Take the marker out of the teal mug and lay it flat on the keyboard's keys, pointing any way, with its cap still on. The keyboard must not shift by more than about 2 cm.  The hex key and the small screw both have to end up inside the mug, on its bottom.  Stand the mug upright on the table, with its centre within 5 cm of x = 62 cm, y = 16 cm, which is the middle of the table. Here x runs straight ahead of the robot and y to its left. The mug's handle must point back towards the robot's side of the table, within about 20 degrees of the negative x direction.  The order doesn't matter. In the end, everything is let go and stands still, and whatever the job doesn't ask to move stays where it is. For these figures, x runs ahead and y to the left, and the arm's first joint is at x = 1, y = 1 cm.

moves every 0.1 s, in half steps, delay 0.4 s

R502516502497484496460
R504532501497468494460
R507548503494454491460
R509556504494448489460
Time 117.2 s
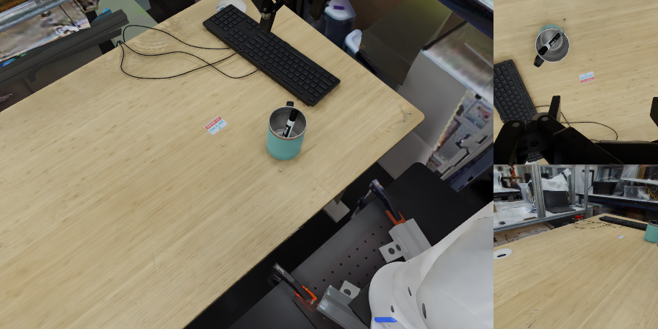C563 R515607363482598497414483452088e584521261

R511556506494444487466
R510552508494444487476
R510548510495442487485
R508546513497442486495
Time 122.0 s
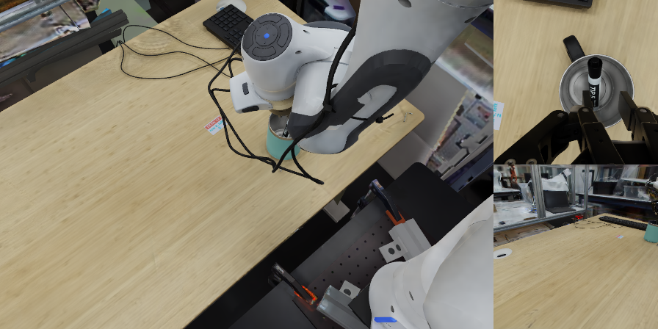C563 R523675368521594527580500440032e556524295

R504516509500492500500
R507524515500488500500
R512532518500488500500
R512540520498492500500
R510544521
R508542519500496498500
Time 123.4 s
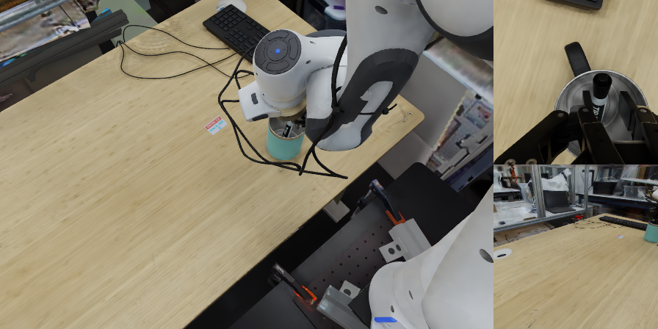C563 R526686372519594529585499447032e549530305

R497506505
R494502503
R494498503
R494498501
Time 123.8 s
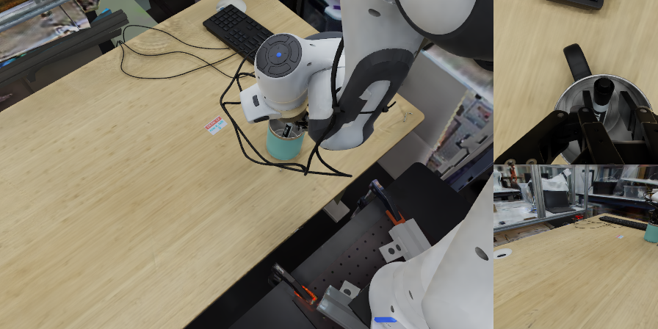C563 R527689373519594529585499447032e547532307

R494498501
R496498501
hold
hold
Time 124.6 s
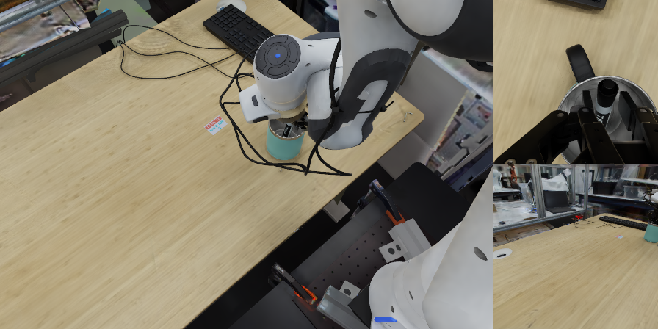C563 R526690374519594529585499447032e546533308

R500500500500500500483
R500500500500500500483
R500500500500500500483
hold
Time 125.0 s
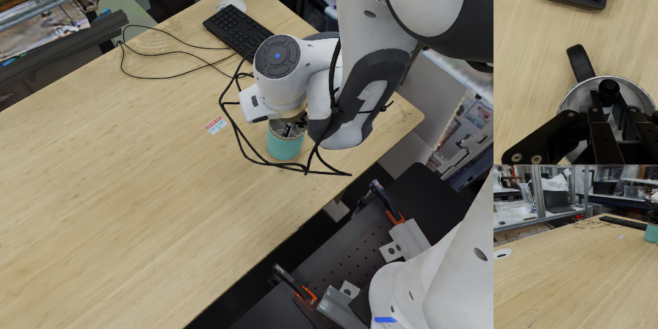C563 R526690374519594529585500447017e546533308

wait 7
R505472505
R508444513
R516400521
R525362526
R537340524498502498490
R542330519494504499490
R546340520487514505490
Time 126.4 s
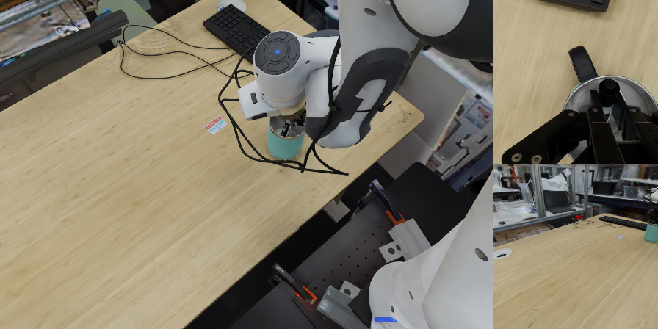C563 R526687376518594529585501447017e548531306

R547356522481522508490
R542392527478532512490
R535422534476536515490
R527456538475538517490
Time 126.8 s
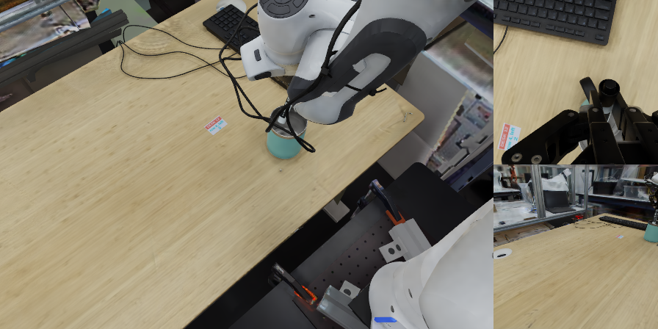C563 R528667384518594529583502444017e558524296

R523478538473540517490
R518496539473540519490
R514506542475542521490
R512516543476542523490
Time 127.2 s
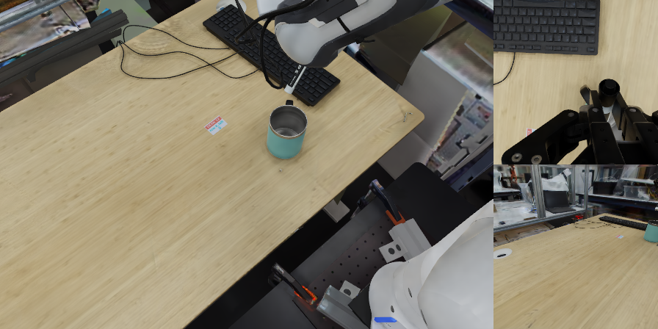C563 R533650390514597519571503430017e565521289

R510522541478540524490
R507526539480540526490
R505528538481540528490
R503528536483540530490
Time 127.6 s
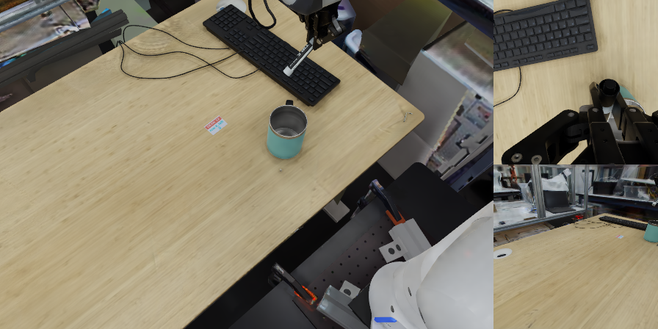C563 R535648397506600508552503415017e563523293

R503530538485540529490
R501530538487540531490
R499532537490538532490
R499532539492538534490
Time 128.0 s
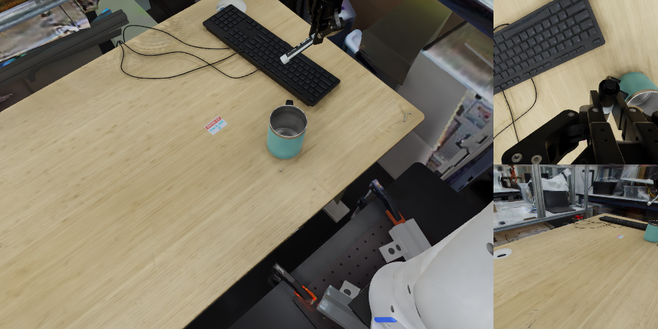C563 R537651403494600501530503405017e560526301

R497534539494540534490
R496538543498540535490
R494542546502540534490
R495550548506540533490
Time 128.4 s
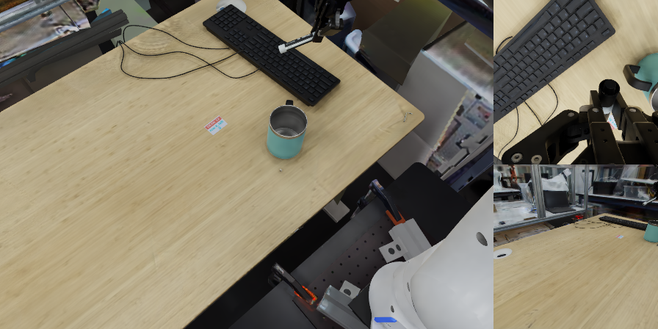C563 R539656409480598500506502400017e558529308

R497556549508540531490
R499566547510540531490
R499574549511538528490
R498582543511532524490
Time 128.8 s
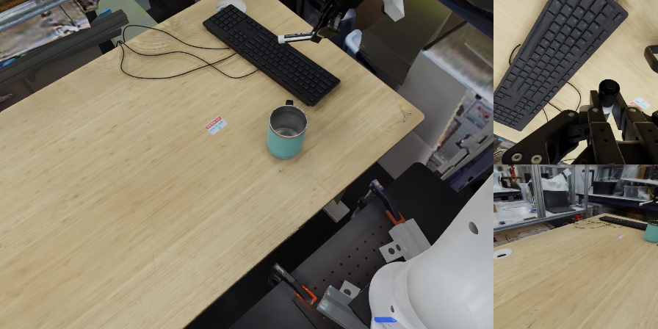C563 R539662415466594506482500402017e558533314

R497588539510528521490
R496592533509518517490
R495592527508512513490
R494588523508506509490
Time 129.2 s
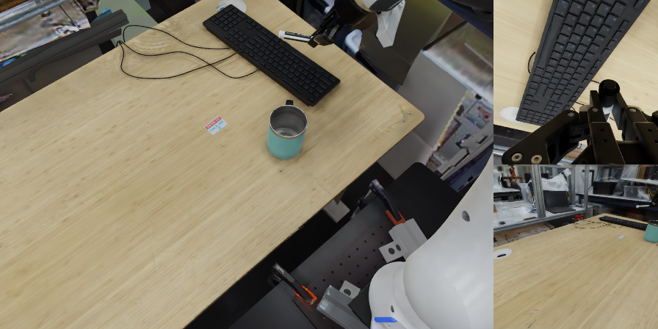C563 R540672421456588518460499408017e558538321

R493576520507502505490
R493564518507500505490
R493538518507498505490
R493530518507498505490
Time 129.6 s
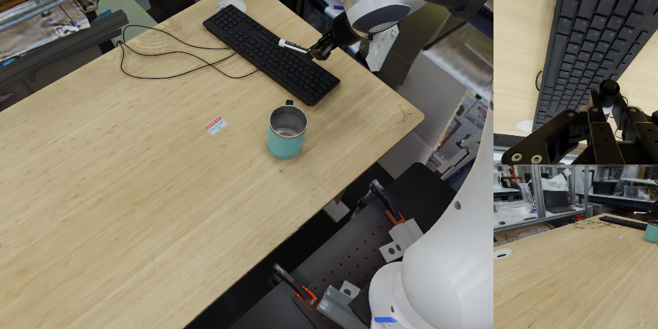C563 R540686423453585525450498413017e557545329

R495524517507500505490
R492522514507500505490
R494520511507500505490
R494520511505498503490
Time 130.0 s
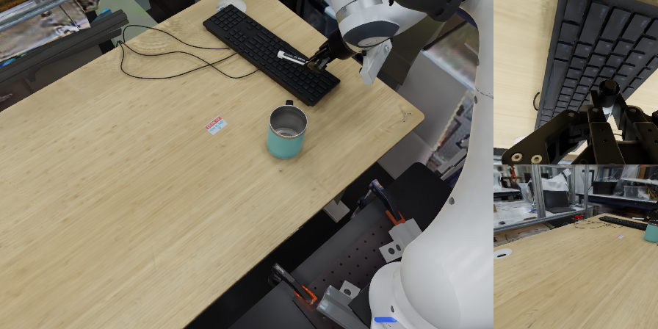C563 R540696424453584525450498413017e557552335

R494518511505498503490
R494516511505500505490
R494516511507500505490
R494512509507500505490
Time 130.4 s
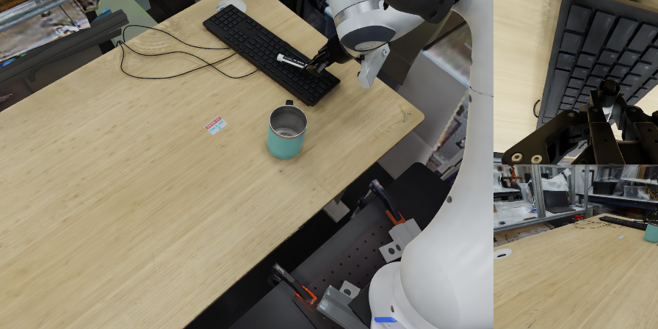C563 R540700424453584526450498414017e557555337

R494506511507500505490
R494500511505498503490
R494496511505500503490
R494498509505500503490
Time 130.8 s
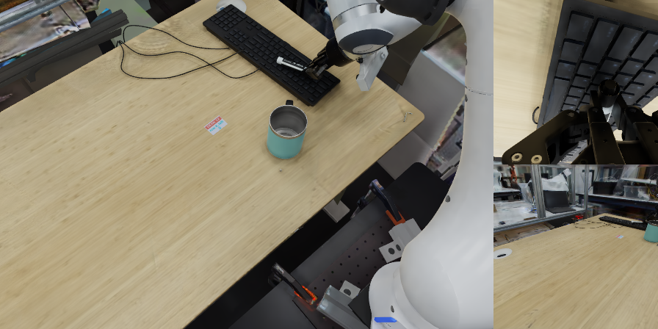C563 R540703424453584525450498414017e556557338

R495498507505500503490
R495498505505498503490
R499498504
hold
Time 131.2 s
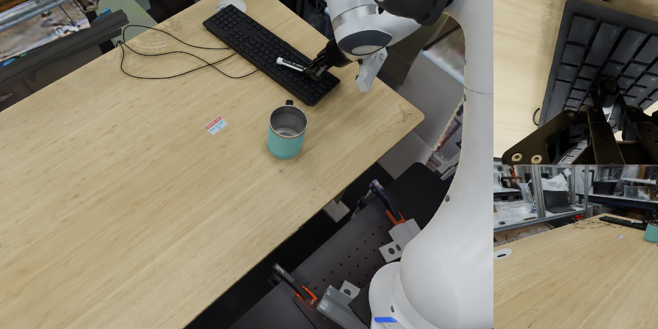C563 R540703425453584526450498413017e557557339

hold
hold
hold
hold
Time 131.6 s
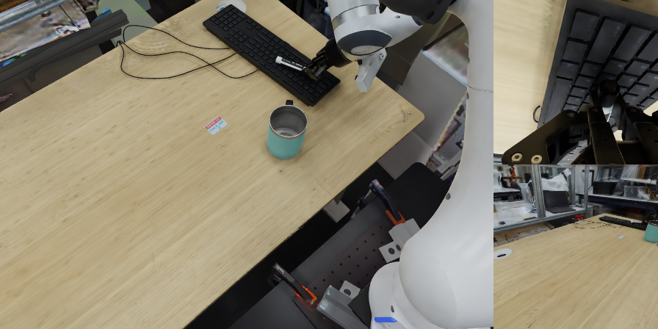C563 R540703425452583527450499413017e558557339

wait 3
R500500500500500500515
R500500500500500500515
R500500500500500500515
R500500500500500500508
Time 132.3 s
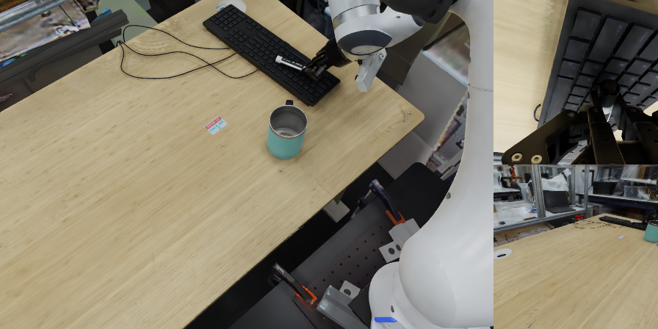C563 R540703426451583527451500413017e558557339

R506470497498504498500
R511442494497506496500
R532428484492518489500
R551422468487528482500
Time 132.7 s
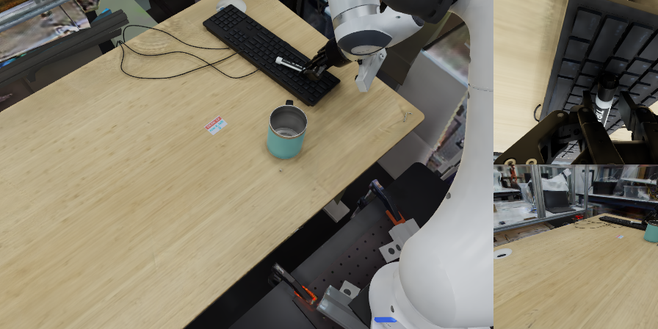C563 R540703426451583527450500413032e558557339

R566440451481536477500
R572462438477540476500
R577484433475542476500
R579500434473544476500
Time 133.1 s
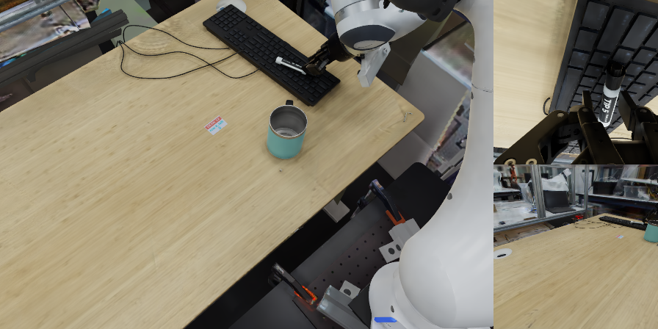C563 R542698427454584529446500416032e558555337

R582506436474546478500
R580506440472546479500
R579506443474546480500
R579506445474548482500
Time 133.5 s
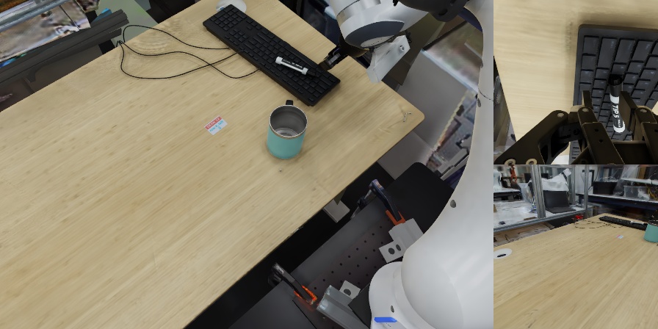C563 R553694423470591529431500428032e555549332

R577510445475550484500
R577514445475552486500
R575518443476552490500
R571518442476552492500
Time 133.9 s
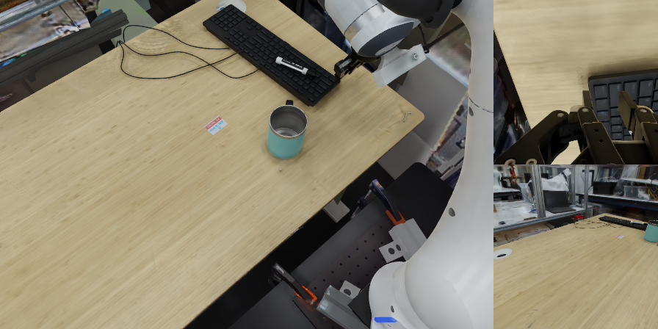C563 R565696416484596521417499444032e552548331

R570518440479554496500
R566518441481554497500
R564518439484554499500
R560516440484554499500
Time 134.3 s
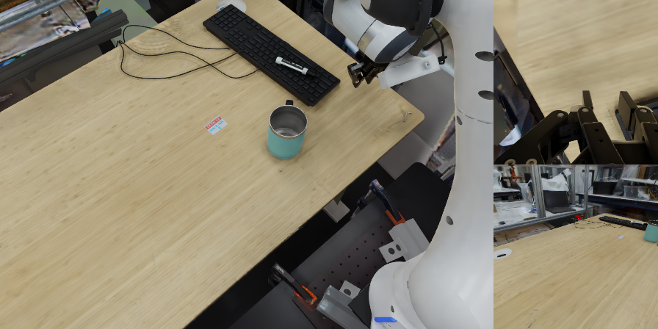C563 R577698410495599514406500467032e549549331

R558516440486556501500
R556516443488556500500
R553516443488556502500
R547516447491550504500
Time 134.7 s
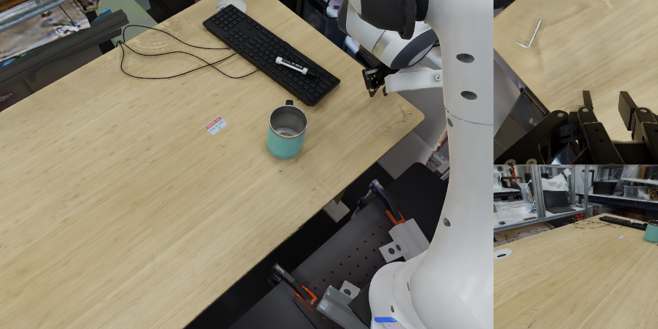C563 R588701403499600508400500493032e548551332

R540514454493544503500
R533512461495534505500
R526512467495526505500
R519510470495520505500
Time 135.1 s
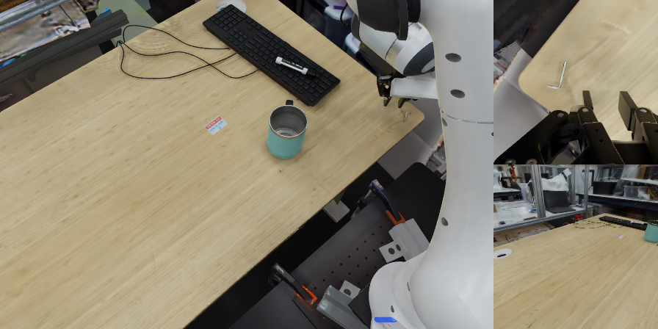C563 R597704397501600503402501518032e548553333

R513510473495516505500
R510508476495514505500
R510508476497514505500
R510508478497514505500
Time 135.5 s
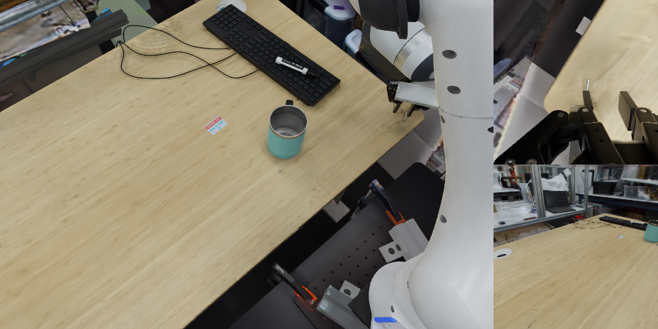C563 R603706392502600502405501532032e550554335

R508508478497514505500
R505506481497510505500
R499504484497508505500
R494502487497508505500
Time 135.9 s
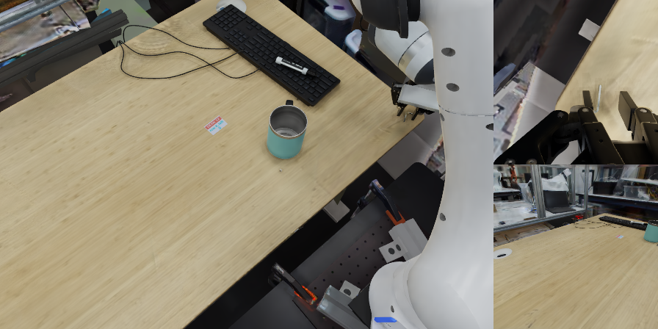C563 R606707391501600501407501536032e551555336

R492502487497506505500
R492502487497506505500
R492502487497506505500
R494500489497506505500
